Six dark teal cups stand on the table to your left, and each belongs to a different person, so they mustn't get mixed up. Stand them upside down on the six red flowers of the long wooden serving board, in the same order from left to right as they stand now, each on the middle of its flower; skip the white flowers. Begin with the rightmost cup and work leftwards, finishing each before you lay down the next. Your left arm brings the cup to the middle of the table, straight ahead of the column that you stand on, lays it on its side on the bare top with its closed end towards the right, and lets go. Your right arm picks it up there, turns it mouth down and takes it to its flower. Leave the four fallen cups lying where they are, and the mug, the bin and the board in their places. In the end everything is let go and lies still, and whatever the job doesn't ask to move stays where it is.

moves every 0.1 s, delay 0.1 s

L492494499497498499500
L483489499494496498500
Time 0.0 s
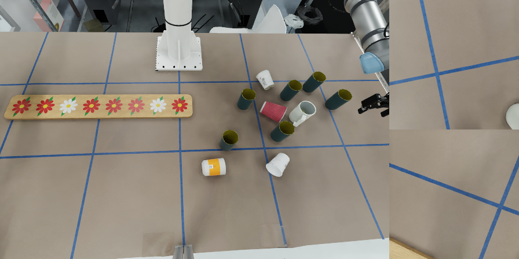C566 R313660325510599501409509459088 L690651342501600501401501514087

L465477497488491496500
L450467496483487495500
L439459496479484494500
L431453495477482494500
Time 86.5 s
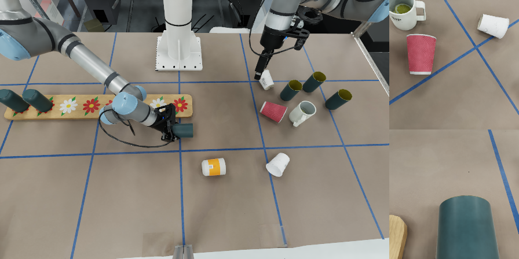C566 R498694337558582502503500400068 L577636374501597475451479416088

R447448513499500525490
R435447517499500529490
R428448519499500532490
R441460515499500525490
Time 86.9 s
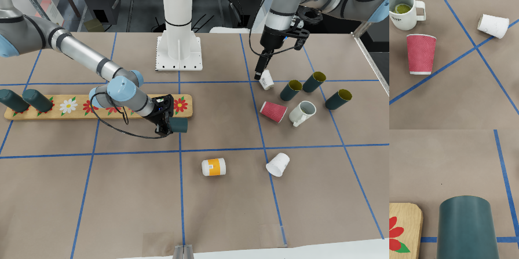C566 R488683340542591501504500400068 L577636374501597475451479416088

R440461516499500526490
R438460517499500527490
R433457518499500530490
R428454519499500532490
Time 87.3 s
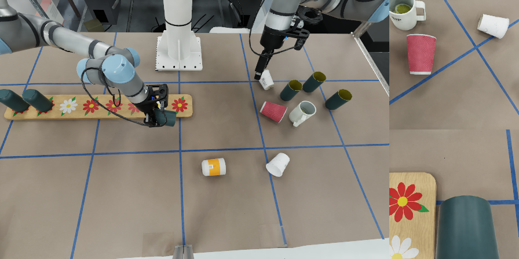C566 R474673344520598500504500400068 L577636374502597475451479416088

R425452520499499533490
R431454519499499530490
R437457517499499528490
R450465514499499522490
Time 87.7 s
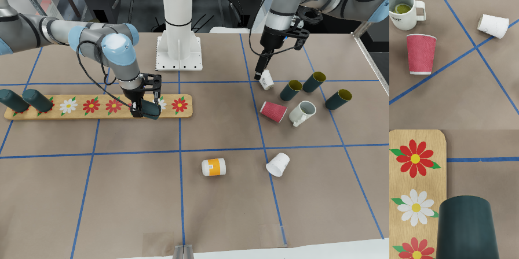C566 R457663348494600499504500400068 L577636374501597475451479416088

R461472511499500517490
R475482508499500511490
R485489504500500507490
R492494502500500504490
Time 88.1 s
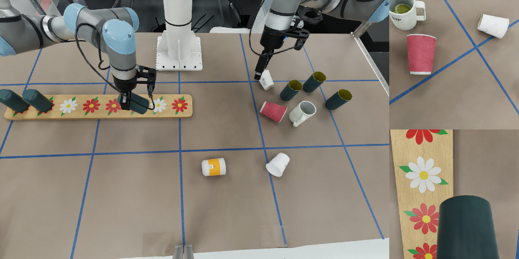C566 R447656351478598499504499400068 L577636374501597475451479416088

R496497501
R499498500
hold
hold
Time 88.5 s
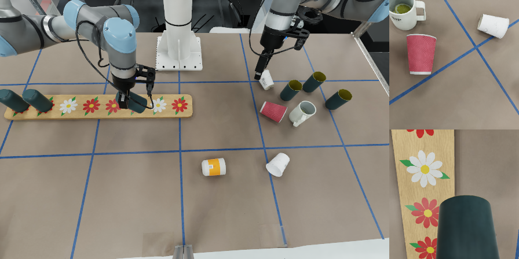C566 R445655352476597499504500400068 L577636374501597475451479416088

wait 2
R481510505500501506490
R434531520500503521490
R373549539500504540490
R380544537500503537490
R405532529500502530490
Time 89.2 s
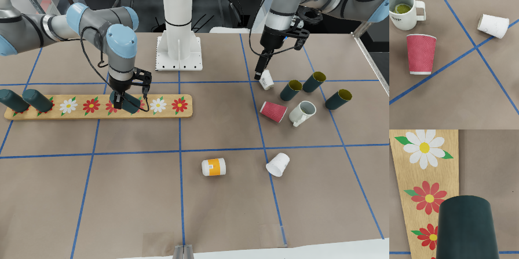C566 R433661355462593499502500400068 L577636374502597475451479416087

R381524536499499538490
R365515540498496544490
R384509534499496538490
R397502530499495535490
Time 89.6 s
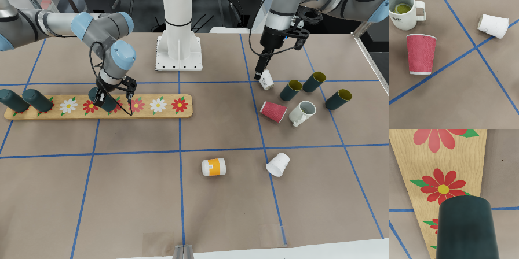C566 R400668365432573498503500400068 L577636374502597475451479416087

R433498519499496523490
R458497511500498514490
R477498506500499508490
R488499503500500504490
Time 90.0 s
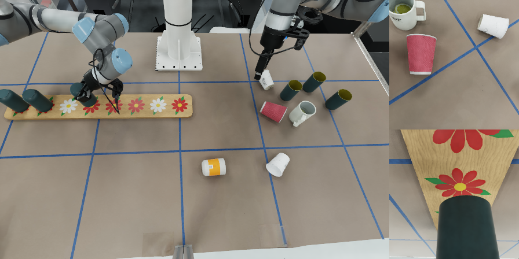C566 R385668369420560496505500400068 L577636374502597475451479416087

R494500502
R496500501
R497500501
R498500500
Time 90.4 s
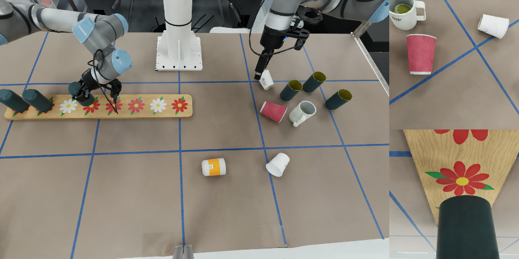C566 R384668370419558496506500400068 L577636374502597475451479416087

R498500500
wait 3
L503505502500499499500
L512518508500499495500
L526537517499498490500
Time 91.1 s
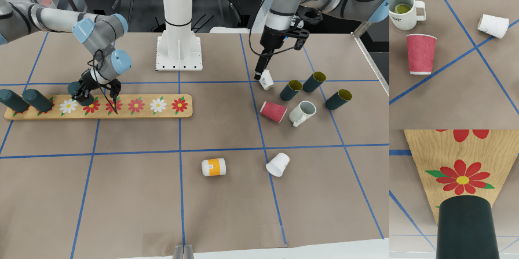C566 R383668370418558496505500400068 L578636374502597475451479415087

L543557529499499484500
L561573541497500478500
L578581552496502473500
L591581559493506469500
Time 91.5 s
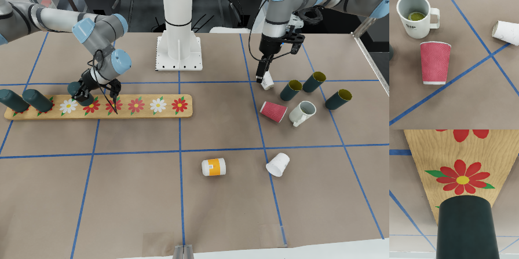C566 R383668370418558496505500400068 L586648380513596474450484415087

L574561547494506475500
L579553548492510474500
L581543546490514474500
L585535544487519474500
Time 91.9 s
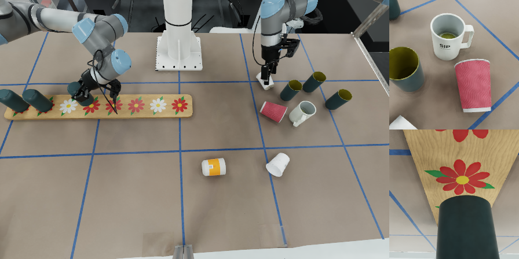C566 R383668370418558496505500400068 L606665393533589469443492418087

L583526540486523475500
L574515532485526478500
L561506524486527482500
L546500516488525486500
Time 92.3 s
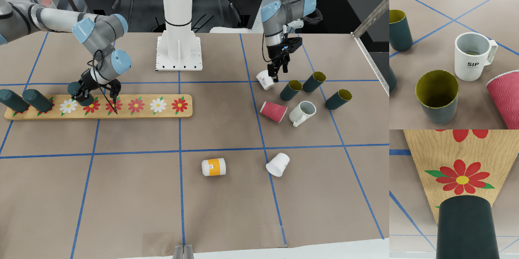C566 R383668370418558496505500400068 L625672403544576453429498430087

L531498509491520491500
L519497505495513495500
L511498502497508497500
L506499501499504499500
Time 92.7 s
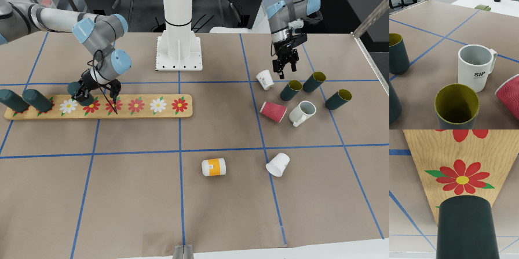C566 R383668370418558496505500400068 L634672406542568440418500443087

L503500501
hold
hold
hold
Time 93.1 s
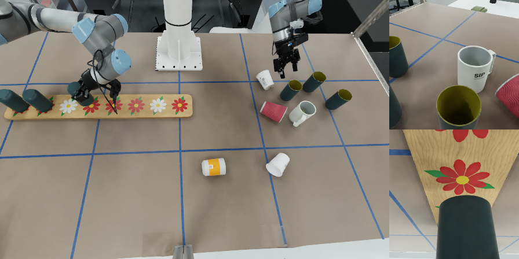C566 R383668370418558496505500400068 L635672406540567438416500445087

hold
R500504501 L503503496
R500508501 L505507492
R500512501 L507510488
R500514501 L508512486
R499515501 L508514485
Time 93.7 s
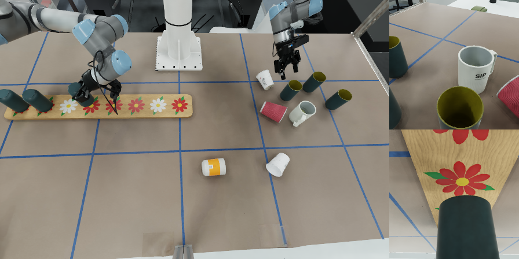C566 R383669370418558496505500400068 L636673405540567438416500445087

R499516501 L508514485
R499516501 L508515485
R499516501 L508515485
R500516501 L508515485
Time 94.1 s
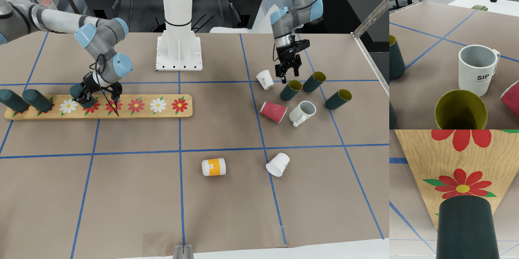C566 R383673370418558496505500400068 L638676401540567438416500445087

R500517501 L508515485
R500517501 L508515485
R500517501 L508515485
R499515501 L508516485
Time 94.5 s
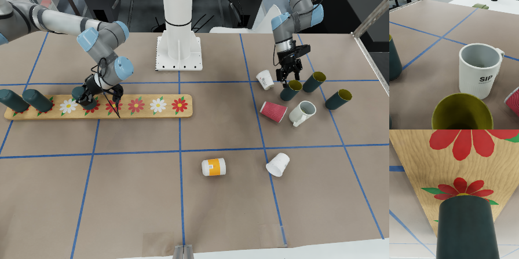C566 R383676370418558496505500400068 L641680398541567438416500445087

R499513501 L508516485
R499510501 L507513487
R500507500 L505511489
R500505500500500500520 L503507492500500500460
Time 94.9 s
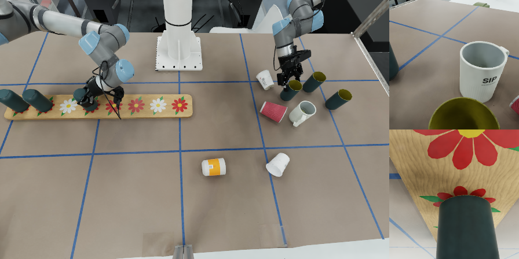C566 R383679370418558496505500400068 L643684395541567438416500445087

R500503500500500500520 L501505495500500500460
R500502501500500500520 L500503497500500500460
R500501501500500500520 L499501498
R500501501500500500520 L499501499500500500460
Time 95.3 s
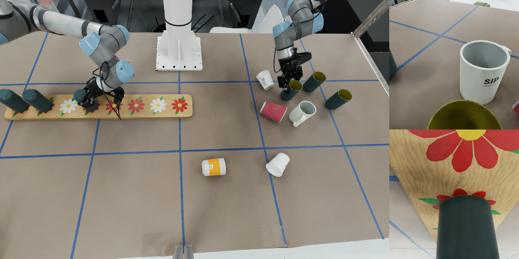C566 R383680370418558496505500400076 L644685393541567438416500445073

R500501501500500500505 L499500499500500500460
L499500499500500500460
L499500499500500500460
hold
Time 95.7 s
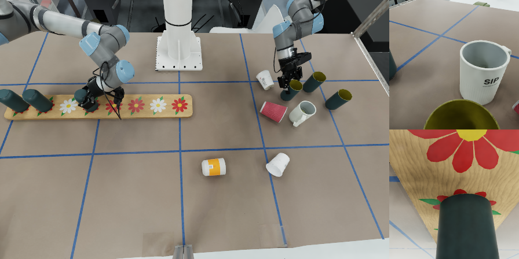C566 R383680370418558496505500400088 L644685393541567438416500445069

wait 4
R509493500 L499494500500499501490
R518487500 L498487500
R537473500500499497500 L491474497502497505490
R555462499500499493500 L485462495504495509490
R561459495501499485500 L475459490507492513490
R561459491501500478500 L466458487509490517490
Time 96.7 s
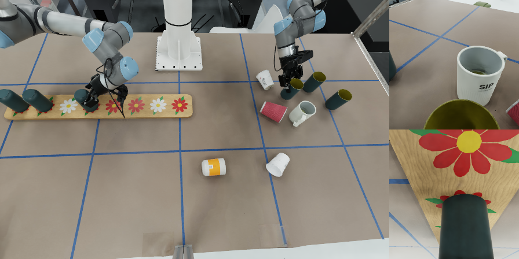C566 R390676370420559496506500400088 L641680392540569440418498443069

R556462487501500472500 L461461485509490518490
R552465484501500468500 L457464484510489519490
R549467483501500466500 L456467484509490520490
R547468483502500466500 L456468484509490520490
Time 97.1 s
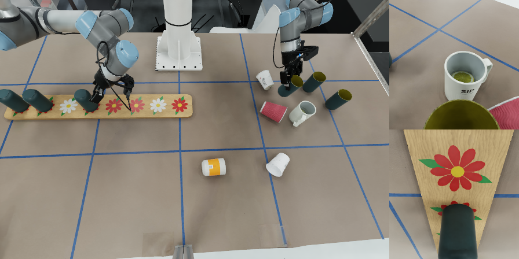C566 R404667368434575497505500400088 L633671389534579449424492436069

R545469483502500466500 L456469484509490520490
R545469483502500466500 L456469484509490519490
R545469483501499465500 L456469484510490519490
R545468482501499465500 L456469484510490519490
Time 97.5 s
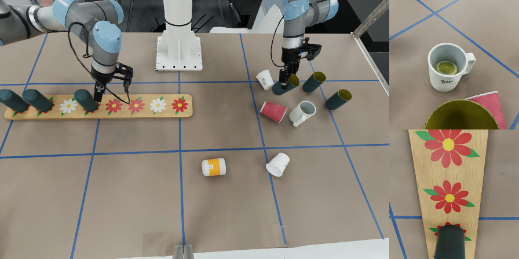C566 R416659364460592499505501400088 L622663384523588459433484428069

R545468483501499465500 L456469484510489519490
R545467483501499465500 L456469484509489519490
R544467483501500465500 L457469484509489519490
R544467483501500465500 L457469484509489519490
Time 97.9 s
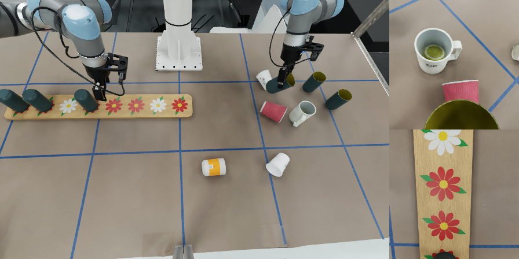C566 R426653360485599499505500400088 L612657381514593467441481422069

R544467483501500466500 L457469485509490519490
R543468483502500466500 L457469485510490519490
R539471484502500469500 L461472486509491517490
R535473486502500472500 L465475487508491515490
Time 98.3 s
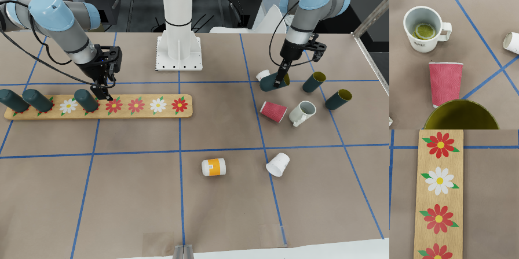C566 R437646356514599501505500400088 L602650377501597475451478415069

R527478489501500478500 L473480490507493512490
R521482491501500482500 L479484492505494510490
R513488494500500488500 L486490495503496506490
R508492496500500493500 L492494497502497504490
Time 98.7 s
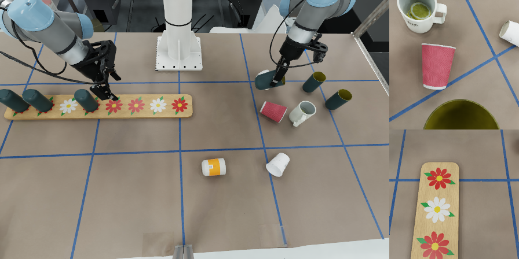C566 R444640353534594502505500400088 L595645374491598480459478411069

R504496498500500496500 L496497499
R502497499
R500498499
hold
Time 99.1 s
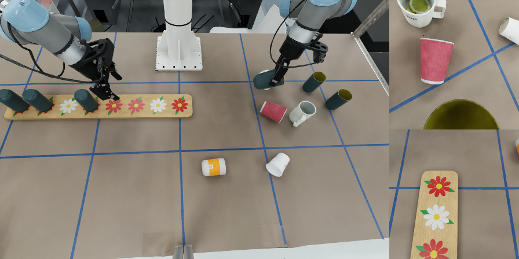C566 R446639353538592502505500400088 L593643374489598481461478410069

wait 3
L498503497
L491510491500499502490
L478520481500497505490
L462532470501495509490
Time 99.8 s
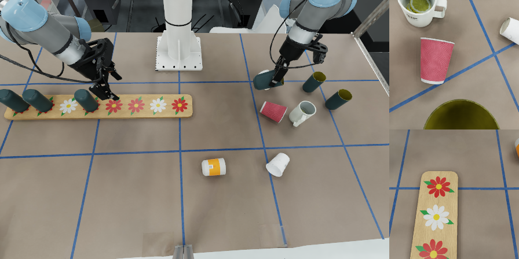C566 R445639353538592502505500400088 L593644373489598481462479410069

L446544460502493513490
L430554451503491517490
L416562445504489520490
L403566442506488522490
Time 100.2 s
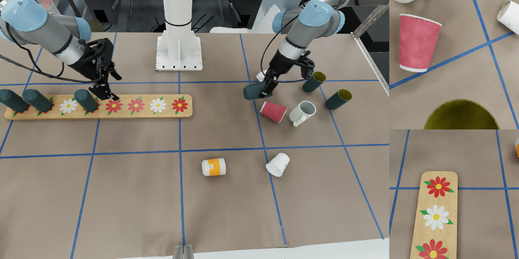C566 R445639353538592502505500400088 L582654364481596482470476408069

L422551455505491518490
L415550457506491519490
L408549459508490520490
L396550459510489522490
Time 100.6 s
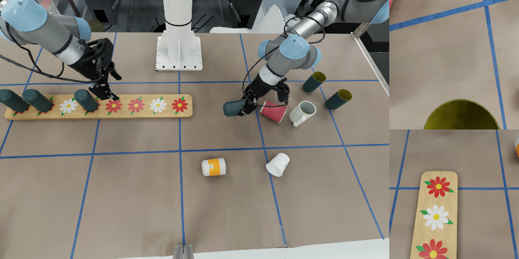C566 R445639353538592502505500400088 L559669350465592484483477404069

L387549461512489523490
L384544466514489523490
L386537473514491522490
L393529481515492520490
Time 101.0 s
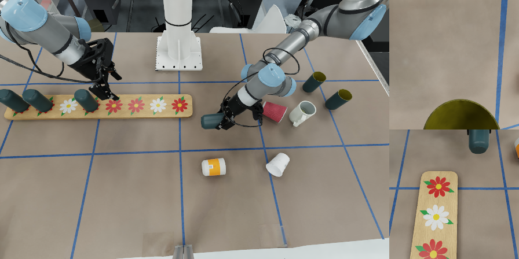C566 R445639353538592502505500400088 L533681340449585488497484401069

L404521488514493518490
L417515493513494516490
L433510497511496513490
L450506499508497509490
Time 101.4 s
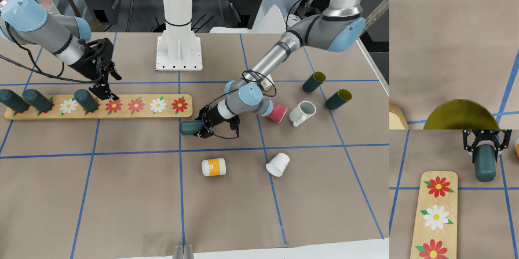C566 R445639353538592502505500400088 L513686337439579493504494400069

L467503501505499506490
L480501501503499503490
L489500502
L494500502
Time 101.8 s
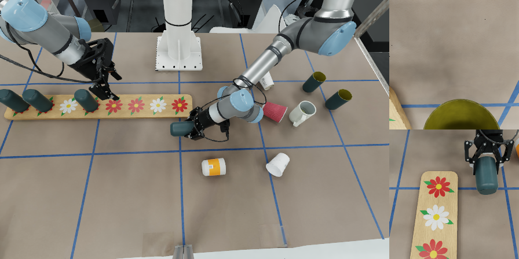C566 R445639353538592502505500400088 L504687336435576496506500400069

L496499502
L497499501
L497499501
L497499501
L497499501
L497499501
L498500501
L498500501
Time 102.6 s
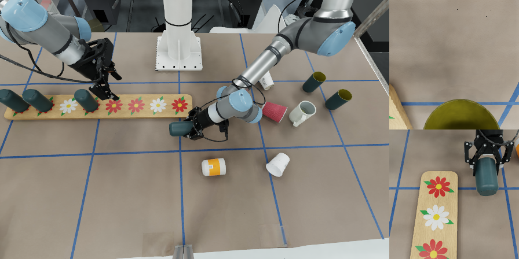C566 R445639353538592502505500400088 L503687337434575496506501400069

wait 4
L500504500
L500509500
L499513500
L499516500
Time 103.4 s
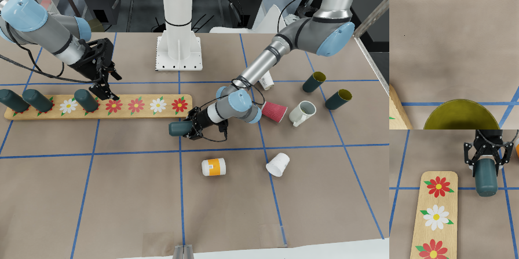C566 R445639353538592502505500400088 L503688337434575496506501400069

L499518500
L499518500
L499517500
L499514500
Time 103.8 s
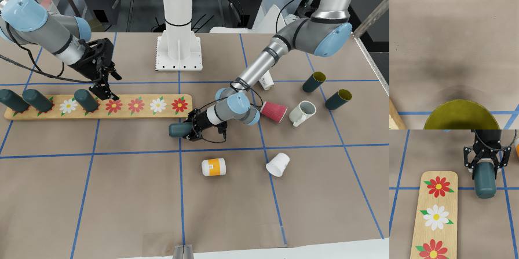C566 R445639353538592502505500400088 L502693337434575496506500400069

L500511500
L500508500
L500505500500500500519
L500503500500500500519
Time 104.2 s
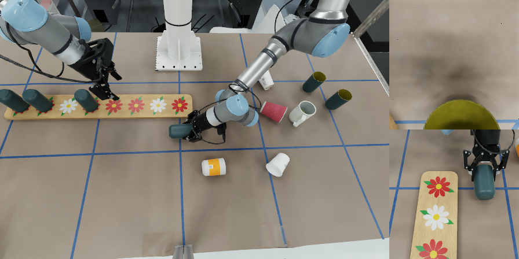C566 R445639353538592502505500400088 L502695337434575496506500400069

L500502500500500500519
L500501500500500500519
L501501500500500500518
hold
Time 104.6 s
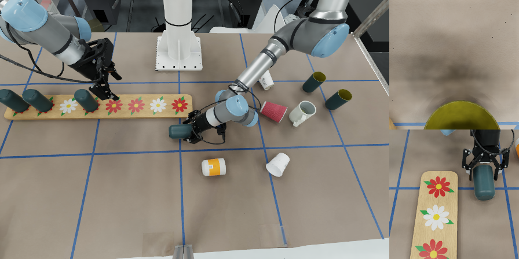C566 R445639353538592502505500400088 L502696337434575496506500400086

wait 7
L508491500
L516482501
L533465503500500498500
L547451506499501496500
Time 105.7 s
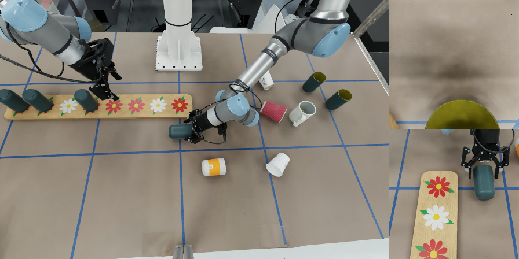C566 R445639353538592502505500400088 L504694337434575497506500400088

L559444514499502490500
L568441522498503485500
L554454520498502486500
L558455525498503483500
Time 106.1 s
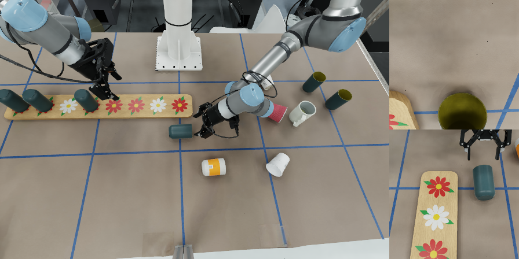C566 R445639353538592502505500400088 L516682340439579497504499400088

L560455529497503480500
L567451533497504476500
L554461526498503481500
L558459529498504479500
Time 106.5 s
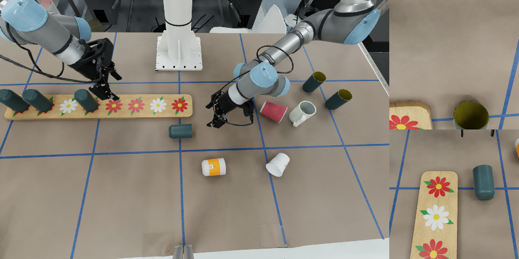C566 R445639353538592502505500400088 L530671346453588496501497400088

L561457530498504478500
L568452533497505476500
L555461527497504480500
L558459529497504479500
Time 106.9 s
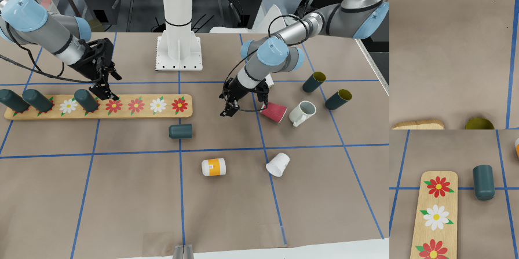C566 R445639353538592502505500400088 L544661353469595496497495400088

L561457530497504478500
L567452533497504476500
L554461526498503481500
L557459528498504479500
